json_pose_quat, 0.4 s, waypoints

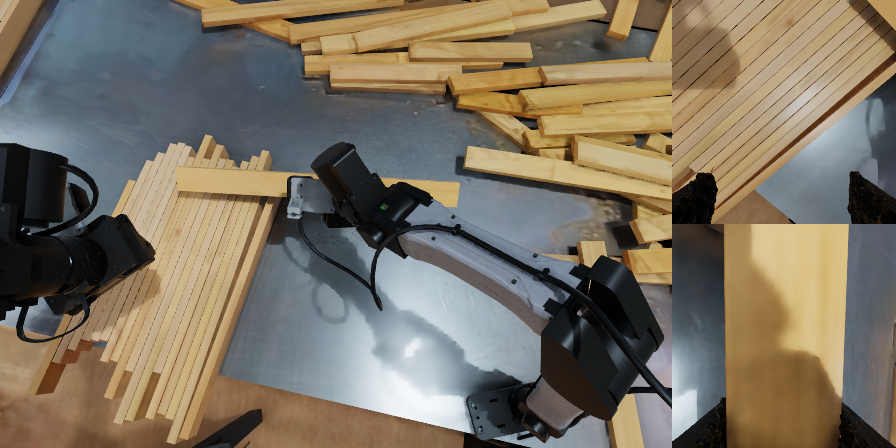R 433 -45 104, 60 19 -78, 80 -20 57, 46. L 304 250 261, 24 -5 -97, 40 -90 14, 66. Camera 141 6 750, 32 -7 -94, -18 -98 1
{"right": {"position": [0.433, -0.045, 0.104], "rotation": [0.134, 0.712, 0.619, 0.304], "gripper": 0.046}, "left": {"position": [0.304, 0.250, 0.261], "rotation": [0.048, 0.969, 0.213, 0.113], "gripper": 0.066}}

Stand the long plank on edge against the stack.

{"right": {"position": [0.404, -0.026, 0.142], "rotation": [0.259, 0.647, 0.599, 0.395], "gripper": 0.001}, "left": {"position": [0.313, 0.204, 0.241], "rotation": [0.054, 0.939, 0.337, 0.048]}}
